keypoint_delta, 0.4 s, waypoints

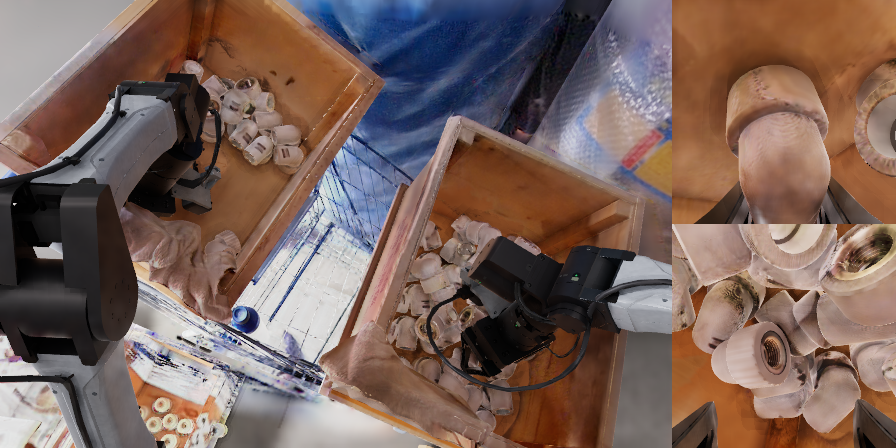R 225 711 111, -24 94 -23, 86 31 40, 67. L -308 643 325, -63 78 -7, 19 7 -98, 32. Camera 704, 1 91 42, 100 -1 0

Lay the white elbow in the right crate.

R527454498474490514468502538 L519431500523518520530519499
